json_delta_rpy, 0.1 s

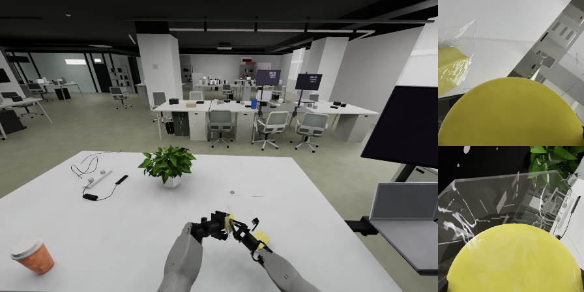R 661 -7 180, 61 73 31, 45 0 -89, 71. L 662 2 179, 53 -73 -42, 63 1 78, 72. Base. Camera 147 59 871, 89 0 -45, 0 -100 1

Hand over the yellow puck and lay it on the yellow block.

{"right": {"grip": 0.33}, "left": {"rotation": {"roll": 0.0, "pitch": 0.0, "yaw": -0.3}, "grip": 0.34}}
